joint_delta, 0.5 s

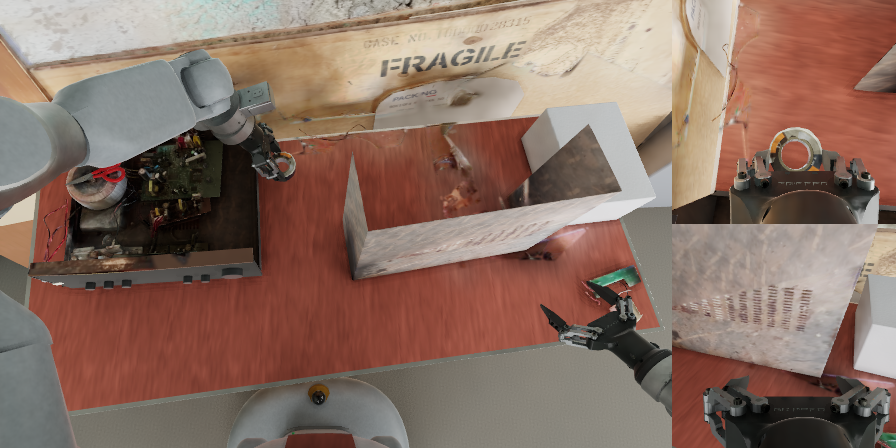R joints -108 64 84 113 14 -25 -66, 306 -453 152, 75 33 -58, 41 -91 1, 102. L joints 144 70 -65 -64 -80 16 44, 591 77 96, 3 -37 -93, -99 -16 3, 60. Camera 153 3 936, 34 -4 -94, -1 -100 4

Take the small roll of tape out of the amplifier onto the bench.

L568555479554498498468485
